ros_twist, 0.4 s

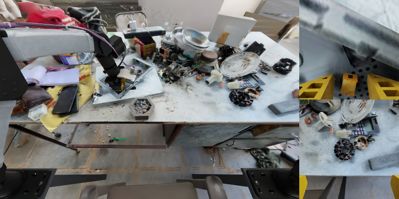R 280 -478 312, 51 1 -86, 1 -100 0, 93. L 405 142 25, 1 -20 -98, -98 18 -4, 35. Camera 23 -3 440, 58 0 -82, 0 -100 0

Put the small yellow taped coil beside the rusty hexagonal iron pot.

right_twist: {linear: {x: 0.000, y: 0.000, z: 0.000}, angular: {x: 0.00, y: 0.00, z: 0.00}}
right_gripper: {position: 0.093}
left_twist: {linear: {x: -0.001, y: 0.001, z: 0.000}, angular: {x: -0.03, y: -0.01, z: 0.02}}
left_gripper: {position: 0.000}
